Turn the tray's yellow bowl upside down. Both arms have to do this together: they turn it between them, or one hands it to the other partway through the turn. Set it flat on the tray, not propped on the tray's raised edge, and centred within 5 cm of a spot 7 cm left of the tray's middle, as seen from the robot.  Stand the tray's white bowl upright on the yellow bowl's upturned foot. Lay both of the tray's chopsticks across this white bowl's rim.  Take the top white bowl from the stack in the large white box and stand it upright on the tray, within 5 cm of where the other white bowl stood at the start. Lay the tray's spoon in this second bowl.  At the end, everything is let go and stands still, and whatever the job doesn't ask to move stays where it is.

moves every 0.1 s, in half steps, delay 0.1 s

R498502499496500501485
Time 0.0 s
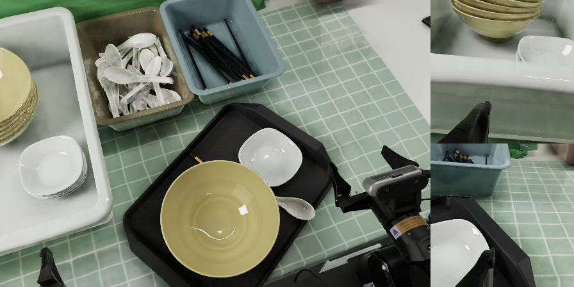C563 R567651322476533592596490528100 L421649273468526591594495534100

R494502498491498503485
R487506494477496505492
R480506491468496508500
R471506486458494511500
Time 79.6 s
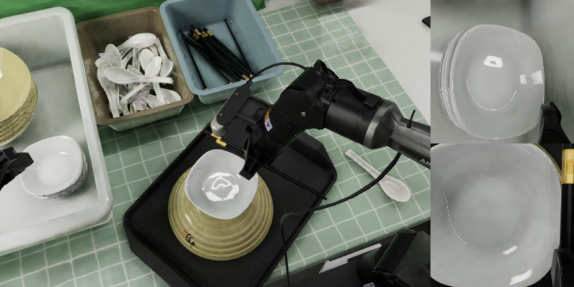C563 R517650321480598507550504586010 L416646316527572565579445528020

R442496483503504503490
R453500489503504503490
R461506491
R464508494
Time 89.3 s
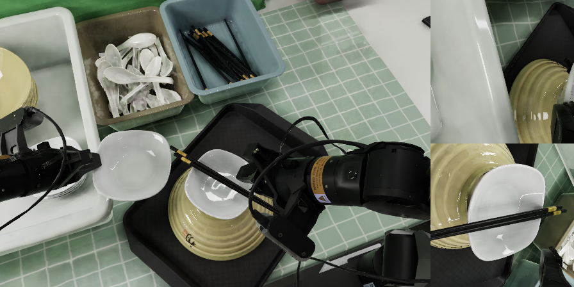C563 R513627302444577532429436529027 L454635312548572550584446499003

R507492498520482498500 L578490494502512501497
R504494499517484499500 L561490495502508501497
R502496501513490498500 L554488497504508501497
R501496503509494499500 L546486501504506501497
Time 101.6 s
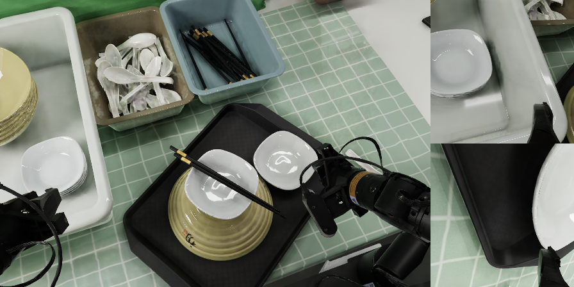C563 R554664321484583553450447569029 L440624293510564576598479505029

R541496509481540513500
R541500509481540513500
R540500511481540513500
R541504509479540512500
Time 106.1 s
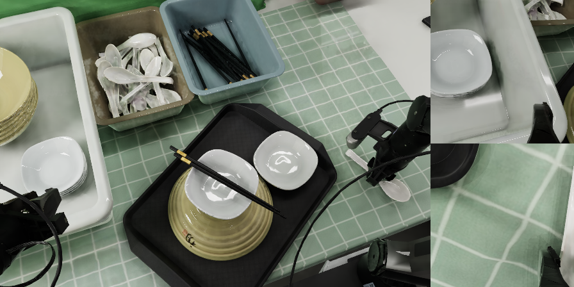C563 R589684327501600496569502573029 L440624293510564576598479505029

R501506498
R501506498
R501506498
hold
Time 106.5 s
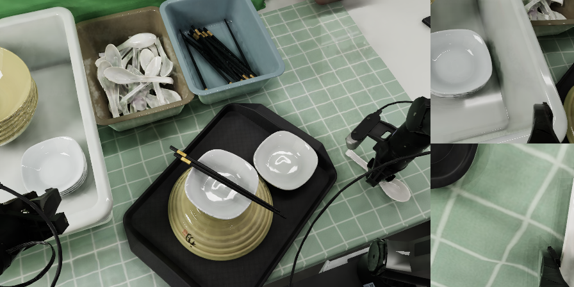C563 R589685327501600497569502573029 L440624293510564576598479505029

hold
hold
hold
hold
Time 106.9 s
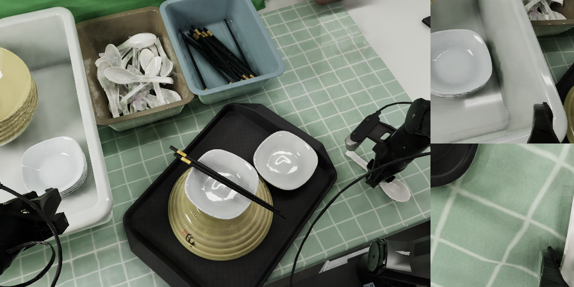C563 R589685327501600497568501573029 L440624293510564576598479505029

R500500500500500500470
R500498500500500500470
R500498500500500500484
R500500500500500500485
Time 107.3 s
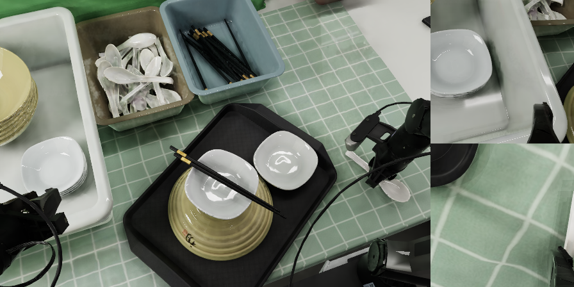C563 R589685327501600497568501573015 L440624293510564576598479505029

R500498500500500500485
hold
R500500500
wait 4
R500486500
R500472500
R496440505
R492412506
R468408508503502503490
R445416507502502507490
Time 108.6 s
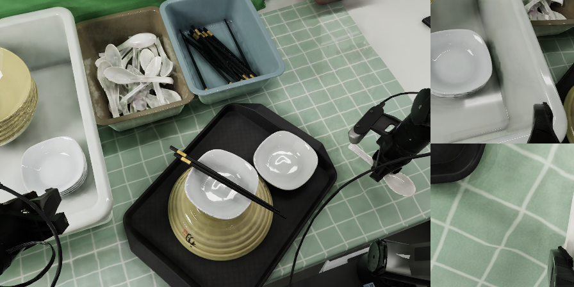C563 R588675328502600498567501574015 L440624293510564576598479505029

R425444511503504509490
R413466513504506512490
R408480516506506515490
R435486512505506510490
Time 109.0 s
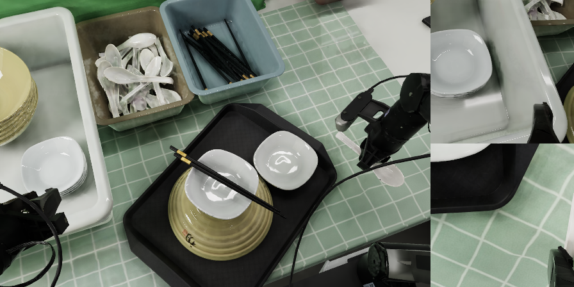C563 R578669330499600498567502574015 L440624293510564576598479505029

R436486517505506510490
R426488520507506511490
R412488524506506513490
R433492518504506512490
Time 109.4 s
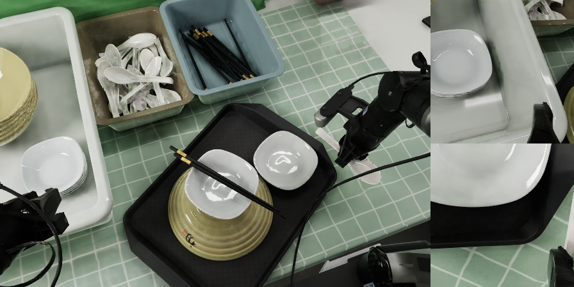C563 R567668331495600499568504573015 L440624293510564576598479505029

R430494519504506512490
R423494521506506513490
R410492525506506515490
R431492523506506513490
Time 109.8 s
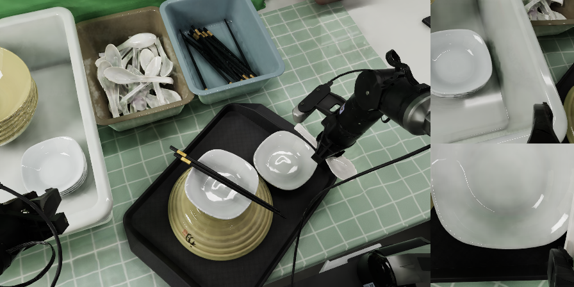C563 R554668333489599501568506573015 L440624293510564576598479505029

R430500521504506512490
R428506520504506512490
R423508521504506512490
R445502520505506510490
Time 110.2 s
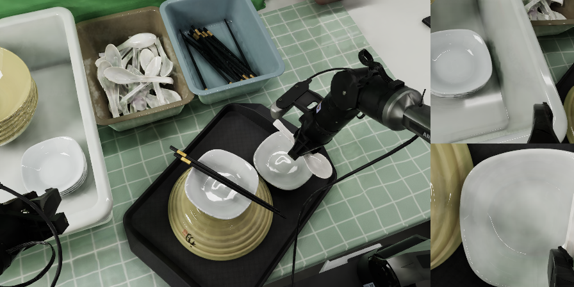C563 R543669335485599503569508572015 L440624293510564576598479505029

R459510516506506508490
R468520513504504508490
R473524512503504505490
R477524507501504504490
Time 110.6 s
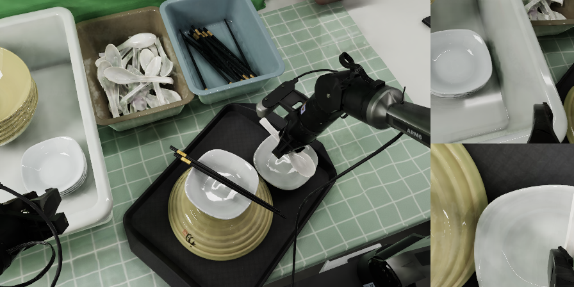C563 R538671337483598505569509571015 L440624293510564576598479505029

R481520506501504504490
R488518504501504504490
R491518503
R493518502
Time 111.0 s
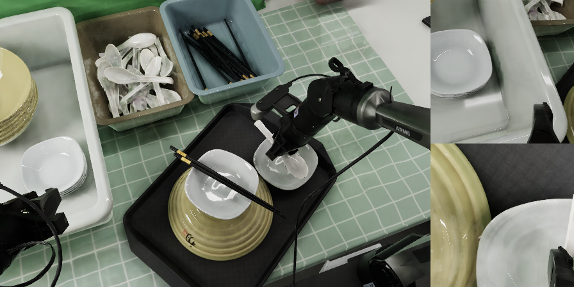C563 R536675337482598505570509571015 L440624293510564576598479505029

R495518503
R495514503
R495508503
R495502503
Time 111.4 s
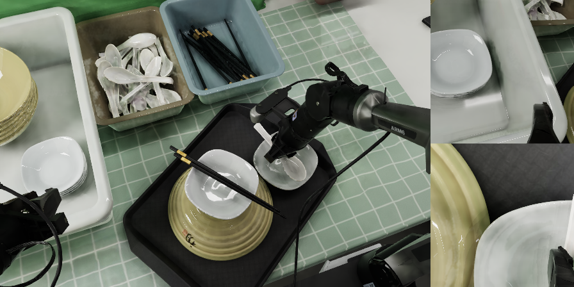C563 R536678337482598505571509570015 L440624293510564576598479505029

R495500503
R495500503
R497500503
hold
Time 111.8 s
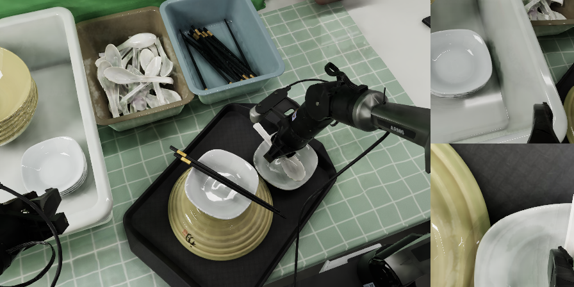C563 R536678338481598505571510570015 L440624293510564576598479505029

hold
hold
hold
R500500500500500500514
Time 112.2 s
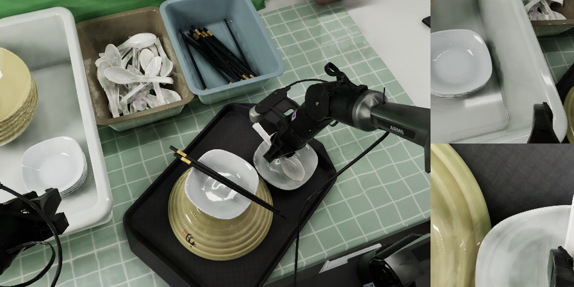C563 R536678338481598505571510570015 L440624293510564576598479505029

R500500500500500500513
R500500500500500500510
hold
hold
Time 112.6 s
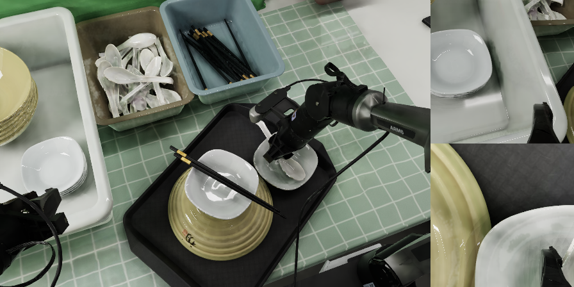C563 R536678338481598505571510570027 L440624293510564576598479505029

hold
R503490499
R505480497
R512452496502500501500
R521424494
R537398491506502502500
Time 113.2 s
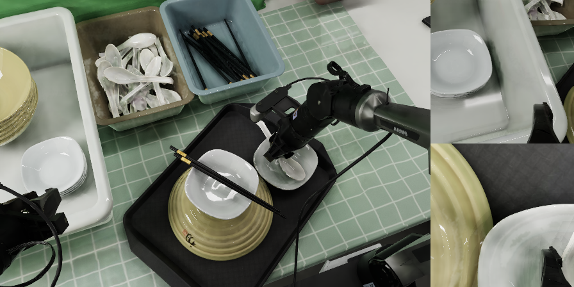C563 R536673337480598506570510571027 L440624293510564576598479505029

R550386489510502501500
R557392487512502502500
R557402487513502500500
R546428488511500499500
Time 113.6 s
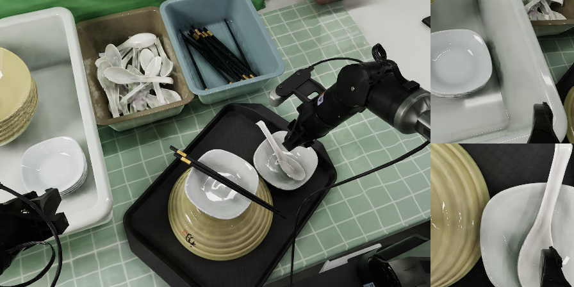C563 R542658336478597511571508570027 L440624293510564576598479505029

R537448491509500499500
R523470495
R513482498
R509488499
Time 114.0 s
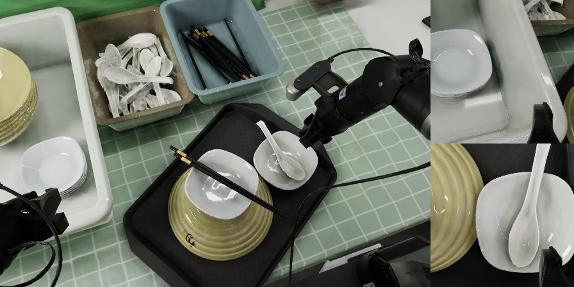C563 R546651335477596514571507570027 L440624293510564576598479505029

R509488499
R509488499
R509488499
R506492500
R504496501
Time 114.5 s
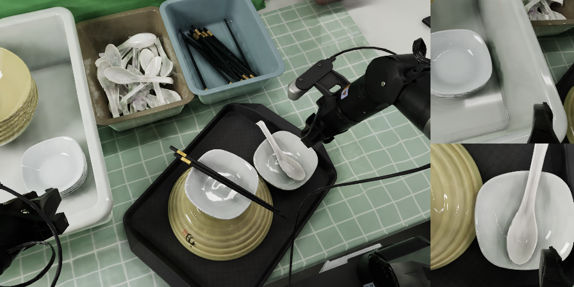C563 R547650335478596515571505570027 L440624293510564576598479505029

hold
hold
hold
hold
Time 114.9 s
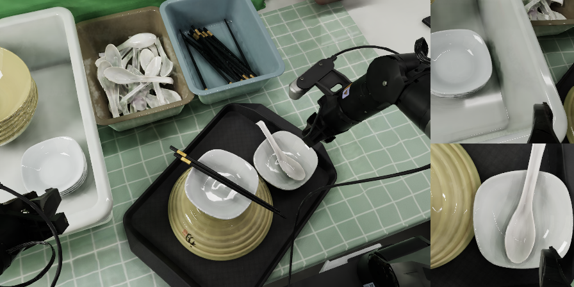C563 R547650335478596515571505570027 L440624293510564576598479505029

hold
hold
hold
hold
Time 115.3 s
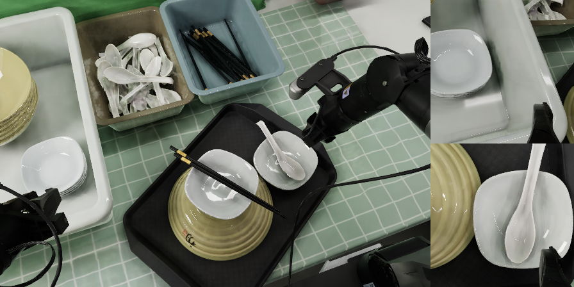C563 R547650335478596515571505570027 L440624293510564576598479505029

hold
hold
hold
hold
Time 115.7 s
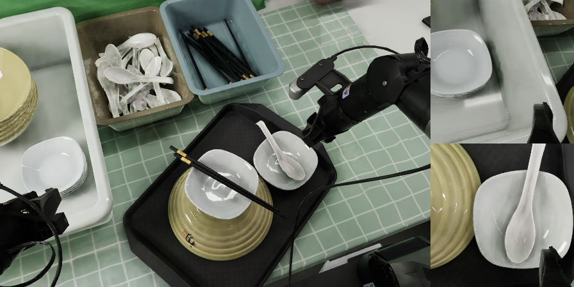C563 R547650335478596515571505570027 L440624293510564576598479505029

done
